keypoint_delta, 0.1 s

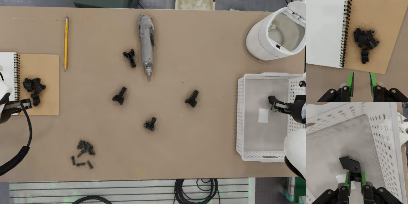R 485 767 -59, -1 100 0, 95 0 -30, 22. L -361 714 -46, 1 100 0, 98 -1 20, 31. Camera 803, 6 100 -5, 100 -6 0

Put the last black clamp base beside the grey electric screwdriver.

R500494500521501493480501506 L500500500504500501495500499
